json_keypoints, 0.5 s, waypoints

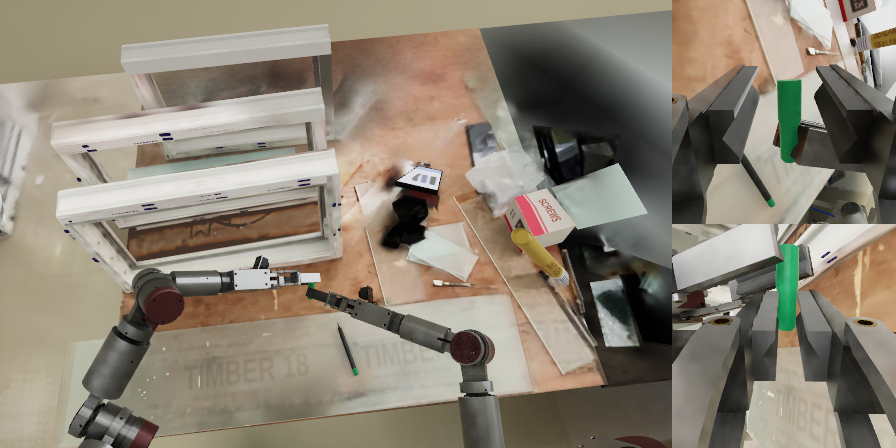R 494 -14 160, 53 78 -33, 10 -44 -89, 10. L 531 -1 165, 18 -82 -55, -27 -58 77, 32. Camera 68 -41 1226, 49 -3 -87, -11 -99 -2
{"right": {"points": [430.9, -108.4, 199.4, 492.7, -7.7, 173.6, 495.6, -20.9, 146.6]}, "left": {"points": [509.6, 96.8, 231.1, 523.9, -16.4, 185.4, 537.8, 13.8, 144.9]}}

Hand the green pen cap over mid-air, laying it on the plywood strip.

{"right": {"points": [431.0, -108.1, 199.4, 493.0, -9.4, 169.1, 495.0, -18.2, 151.3]}, "left": {"points": [510.5, 95.4, 232.9, 528.6, -8.5, 174.8, 534.0, 3.0, 159.4]}}
